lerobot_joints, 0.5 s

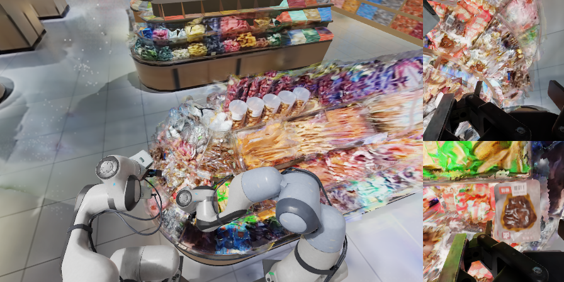R joints 14 22 47 -127 -47 137 16, 298 154 152, 24 -7 -97, -95 18 -25, 87. L joints 5 -62 8 -160 2 125 7, 344 367 443, 45 -1 -89, -3 100 -3, 88. Camera -94 57 1214, 65 2 -76, 4 -100 0
{"right_j1.pos": 14.2, "right_j2.pos": 22.3, "right_j3.pos": 47.3, "right_j4.pos": -127.4, "right_j5.pos": -47.1, "right_j6.pos": 137.0, "right_j7.pos": 16.4, "right_grip.pos": 99, "left_j1.pos": 4.8, "left_j2.pos": -62.3, "left_j3.pos": 7.5, "left_j4.pos": -160.0, "left_j5.pos": 1.9, "left_j6.pos": 125.2, "left_j7.pos": 7.3, "left_grip.pos": 100}

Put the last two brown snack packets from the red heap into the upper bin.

{"right_j1.pos": 16.5, "right_j2.pos": 26.1, "right_j3.pos": 44.2, "right_j4.pos": -125.8, "right_j5.pos": -50.9, "right_j6.pos": 139.2, "right_j7.pos": 19.3, "right_grip.pos": 100, "left_j1.pos": 4.8, "left_j2.pos": -62.3, "left_j3.pos": 7.5, "left_j4.pos": -160.0, "left_j5.pos": 1.9, "left_j6.pos": 125.2, "left_j7.pos": 7.3, "left_grip.pos": 100}
